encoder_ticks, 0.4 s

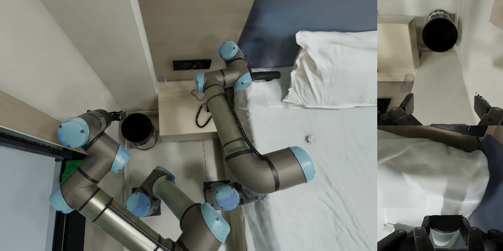R joints -80 -101 -90 -81 52 92, 602 -405 674, 10 -60 -79, 99 16 0, 47. L joints -44 -53 -110 -85 68 43, 380 273 801, 51 1 -86, -1 100 1, 87. Camera 74 0 1568, 29 -6 -96, -8 -100 3
1138,900,1024,1130,2643,3098,47,1552,1442,795,1085,2826,2534,87

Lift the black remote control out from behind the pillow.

1139,903,1044,1106,2643,3099,6,1552,1442,795,1085,2826,2534,87
